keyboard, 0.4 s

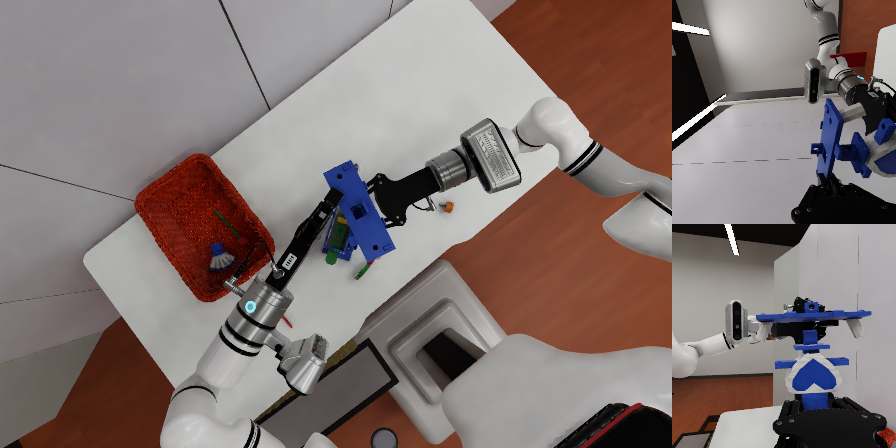R 33 525 63, -90 1 -44, -44 -6 90, 30. L -2 422 75, 56 -5 83, 1 100 5, 5. Camera 825, 0 100 9, 100 0 0

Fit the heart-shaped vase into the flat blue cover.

R> x30 L> d1 f8 w1 x5
